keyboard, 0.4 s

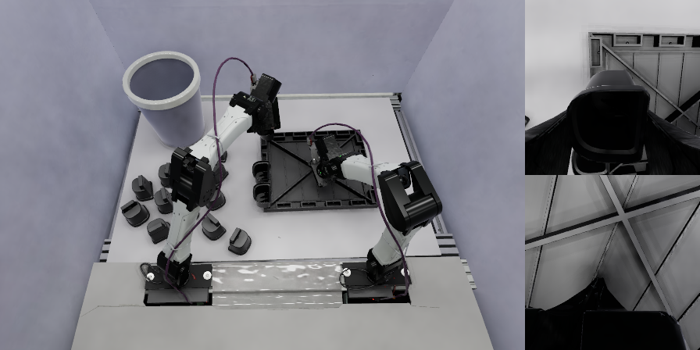R 203 940 500, -18 90 39, 91 0 41, 0. L 4 782 633, 10 80 60, 99 -15 4, 60. Camera 960, 0 87 49, 100 1 0

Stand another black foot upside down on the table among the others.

R> a11 r54 w10 e2 j6 L> d14 r26 s12 i14 e3 l12 x41
